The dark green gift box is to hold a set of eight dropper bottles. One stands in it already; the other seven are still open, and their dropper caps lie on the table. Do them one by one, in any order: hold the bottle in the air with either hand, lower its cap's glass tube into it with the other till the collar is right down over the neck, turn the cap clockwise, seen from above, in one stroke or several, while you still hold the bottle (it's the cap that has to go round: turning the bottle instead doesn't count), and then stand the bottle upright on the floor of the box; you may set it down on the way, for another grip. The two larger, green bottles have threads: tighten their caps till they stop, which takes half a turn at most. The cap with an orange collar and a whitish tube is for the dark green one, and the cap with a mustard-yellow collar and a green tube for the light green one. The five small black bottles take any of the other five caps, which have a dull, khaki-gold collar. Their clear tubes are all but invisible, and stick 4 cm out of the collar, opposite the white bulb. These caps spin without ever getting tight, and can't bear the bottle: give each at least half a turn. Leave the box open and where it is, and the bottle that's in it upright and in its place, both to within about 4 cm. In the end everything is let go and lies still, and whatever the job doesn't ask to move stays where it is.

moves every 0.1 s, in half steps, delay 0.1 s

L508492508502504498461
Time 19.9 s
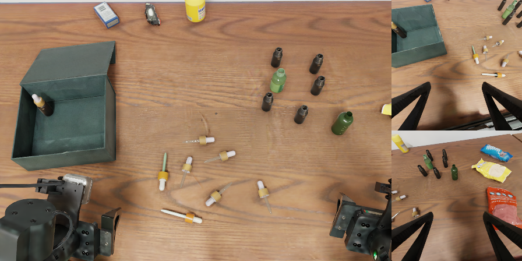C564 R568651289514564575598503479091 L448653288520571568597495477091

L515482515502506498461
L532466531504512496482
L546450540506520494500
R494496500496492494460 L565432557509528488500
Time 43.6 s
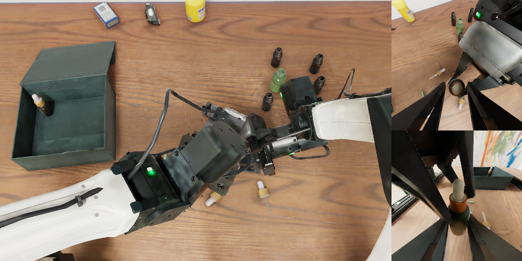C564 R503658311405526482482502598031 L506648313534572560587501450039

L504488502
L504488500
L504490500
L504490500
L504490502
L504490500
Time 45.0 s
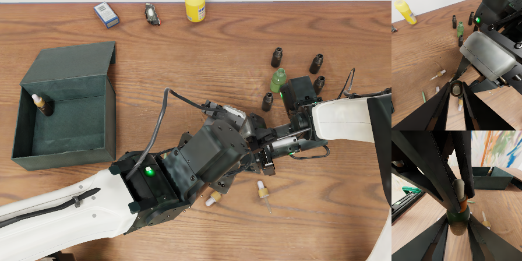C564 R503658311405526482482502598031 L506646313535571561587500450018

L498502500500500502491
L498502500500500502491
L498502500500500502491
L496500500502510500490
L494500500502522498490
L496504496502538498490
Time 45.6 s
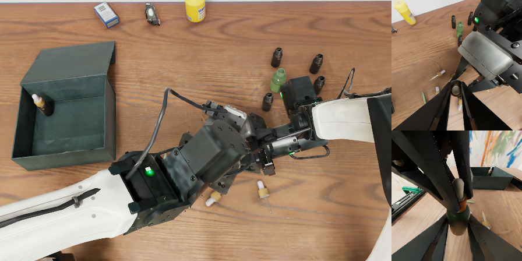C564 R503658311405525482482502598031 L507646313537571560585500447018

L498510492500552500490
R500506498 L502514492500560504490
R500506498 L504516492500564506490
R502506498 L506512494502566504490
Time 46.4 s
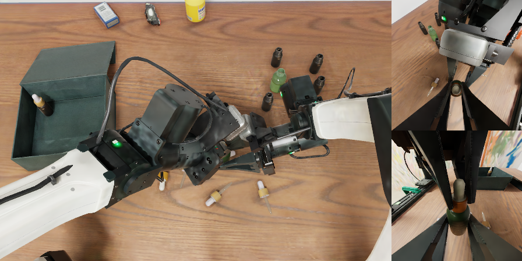C564 R503658312405526482482502598031 L507646313563572530545498411018

L506502496504568498490
L506502498506568496490
L506502496506568496490
L504502496508568494490
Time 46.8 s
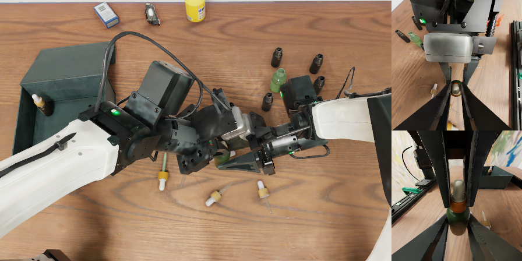C564 R503658312405526482483504598031 L507646312568573509516496401018

L500500500500500500490
L500500500500500500490
R500500496 L494502500
R500502496 L494502502
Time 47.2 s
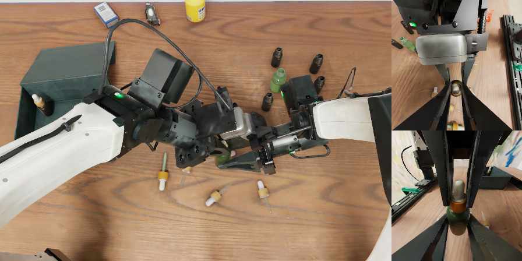C564 R503658312405526483483502598031 L508646312568573504510497401018

hold
hold
L498500500498508500490
L498500500498518500490
L498502500498532498490
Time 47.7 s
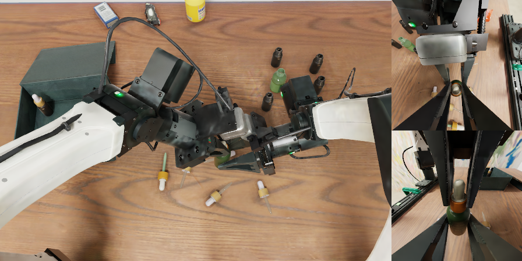C564 R503658311405525482482502598031 L508646312567574502508496400018

R502504500 L500500500500500500490
R502504500 L500500500500500500490
L496502498
L496500500
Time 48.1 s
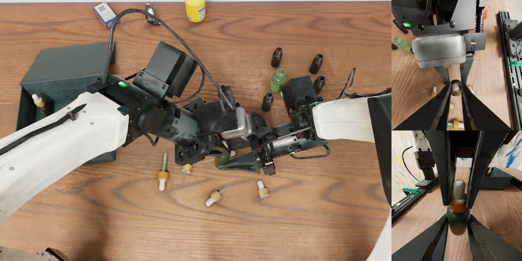C564 R503658311405525482482503598031 L508646312566575499504495400018

hold
R500502500502500500520
R500502500502500500520
R500500502498500500514
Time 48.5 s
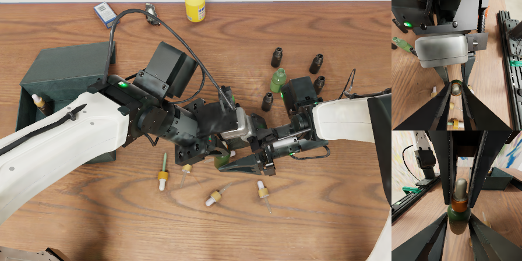C564 R503659311405526482482500598050 L507646312565576499505495400018

R498496504
R498494506494502502500
R498494506494502500500
R498494504494502500500
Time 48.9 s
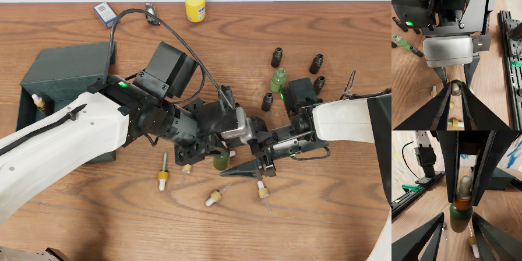C564 R503659311405527482482500598051 L507647312565576499506494400018

R498494504
R498494504
R498494504
R498494504 L488494501500492498490
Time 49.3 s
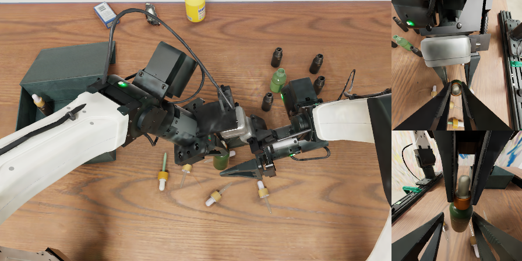C564 R503659311405527482483503598051 L507646312565576500506494400018

R498496504 L474490503500482498490
R498496504 L448484506500462500490
R498496502 L428486509498446504490
R510496504500502502500 L407486517496428506490
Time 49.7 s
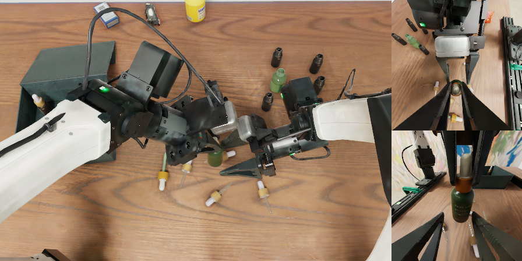C564 R503659311405526483483503598051 L501641313567574510520496402018

R522498505500504502500 L393484523496418508490
R540498508502508502500 L381486526494410508490
R557502515506512502500 L375490526492406510490
R577502518510520502500 L363498529492408510490
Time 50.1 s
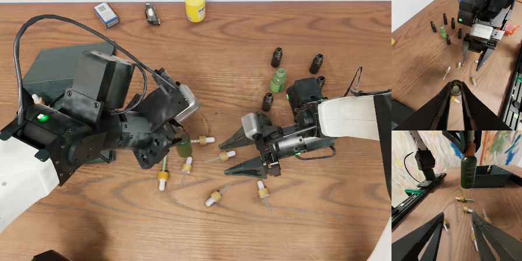C564 R508657312404526485487508599051 L484634316557573538558496419018

R589502520514526501500 L353504531492410508490
R609498515512542499500 L347514529494422508490
R622492506510552500500 L349522525494434508490
R625494512504562500500 L351526521492446510490
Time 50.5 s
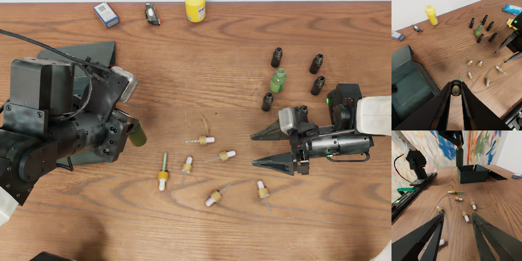C564 R526656316404526509510502600051 L460631321535574558588496452018

R621504524500564500500 L355528517492452508490
R599520527486558505500 L361524517494458508490
R582530530476552509500 L367522516494462506490
R562538531471546513500 L369522518494464504490
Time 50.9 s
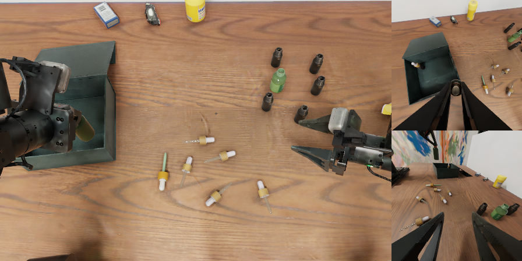C564 R545656326413524543541486590051 L434632324513576564598497483018

R552546532465542516500 L369514524496464504490
R548562532459542518500 L375504528500466506490
R550570534459544518500 L379498530502468506490
R542578532461540518500 L415518524502478506490
